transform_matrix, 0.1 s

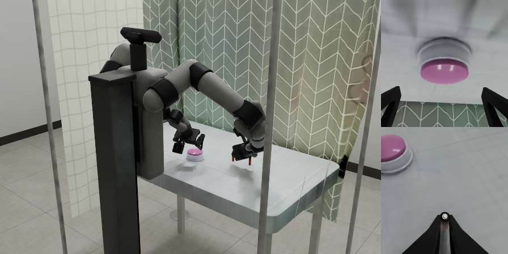R 405 -149 54, 29 80 -53, 94 -34 0, 10. L 317 24 78, 51 10 -85, -18 98 0, 89. Camera -1063 -1126 824, 72 60 -34, 64 -77 0
right matrix: 0.186 0.940 0.287 0.405 0.500 -0.342 0.796 -0.149 0.846 -0.005 -0.533 0.054; gripper: 0.010
left matrix: -0.838 -0.182 0.514 0.317 -0.152 0.983 0.099 0.024 -0.523 0.005 -0.852 0.078; gripper: 0.089

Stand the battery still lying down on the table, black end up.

right matrix: 0.184 0.940 0.286 0.405 0.497 -0.340 0.798 -0.148 0.848 -0.005 -0.530 0.050; gripper: 0.005
left matrix: -0.840 -0.176 0.513 0.322 -0.150 0.984 0.093 0.024 -0.521 0.001 -0.854 0.070
